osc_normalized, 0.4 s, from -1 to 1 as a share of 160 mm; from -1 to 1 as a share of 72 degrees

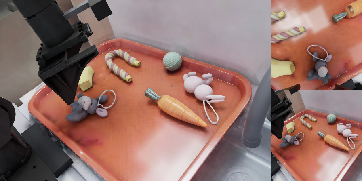R 150 19 71, 7 -18 -98, -48 -87 12, 74. Camera 45 -373 347, 41 63 -66, 69 -69 -24

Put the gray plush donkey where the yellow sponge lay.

[-0.033, -0.038, -0.201, -0.006, 0.020, -0.003, -0.99]
